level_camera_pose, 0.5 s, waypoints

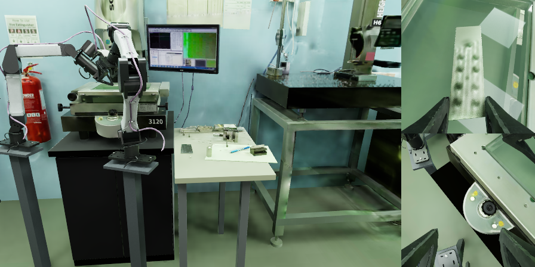R -421 154 1260, -52 78 36, 55 -2 83, 60. L -467 213 1453, 68 69 24, 35 -2 -94, 33. Camera 515, 0 32 95, 100 -1 0
R395538565448578536555498583060 L383553613568569524535498406033

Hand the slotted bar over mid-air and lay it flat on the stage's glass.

L384556615571564529538499408000
